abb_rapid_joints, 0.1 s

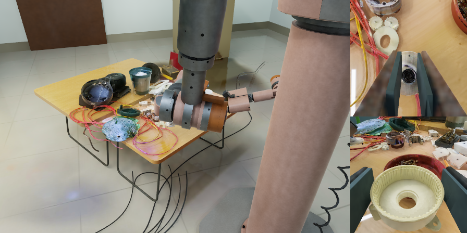R joints 103 -73 -138 -51 10 -24 14, 419 -163 75, 78 56 -28, 59 -81 1, 52. L joints -100 -96 150 -63 13 45 -35, 484 30 71, 45 -30 -84, -55 -84 1, 12. Camera -161 687 653, 58 -62 -53, -73 -69 0
T_ROB_R: MoveAbsJ [103.4,-72.5,-138.2,-50.8,10.1,-24.5,14.0], vmax, fine, tool0;
T_ROB_R: g_MoveTo 52.1;
T_ROB_L: MoveAbsJ [-100.2,-95.9,149.8,-63.3,12.9,44.6,-35.3], vmax, fine, tool0;
T_ROB_L: g_MoveTo 11.5;

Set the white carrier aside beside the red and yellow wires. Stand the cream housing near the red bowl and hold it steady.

T_ROB_R: MoveAbsJ [103.0,-80.7,-135.3,-46.7,9.1,-23.1,8.9], vmax, fine, tool0;
T_ROB_R: g_MoveTo 46.9;
T_ROB_L: MoveAbsJ [-97.5,-91.8,150.1,-69.3,12.8,45.8,-35.1], vmax, fine, tool0;
T_ROB_L: g_MoveTo 5.9;
